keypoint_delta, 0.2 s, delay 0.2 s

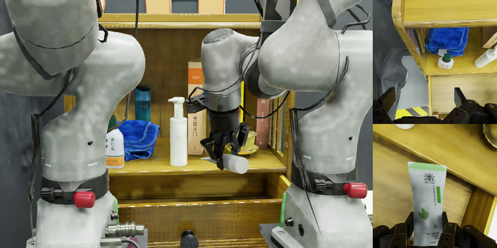R 107 358 1171, 11 94 33, 85 -26 46, 43. L -275 25 1143, -4 87 48, 100 2 4, 88. Camera 416, 0 22 98, 100 0 0

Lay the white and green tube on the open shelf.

R510501551524488525451506497
